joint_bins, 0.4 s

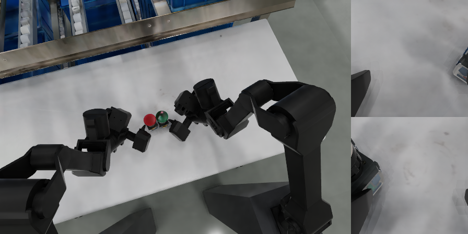R joints 15 133 44 40 -18 -19, 382 -83 28, 50 47 -73, 67 -74 -2, 86. L joints -17 131 43 39 17 18, 384 78 34, 52 -47 -72, -66 -75 1, 86. Camera 148 4 746, 28 -9 -95, -28 -96 1

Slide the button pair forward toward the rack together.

130 129 130 128 130 130 255 126 128 129 128 126 126 255
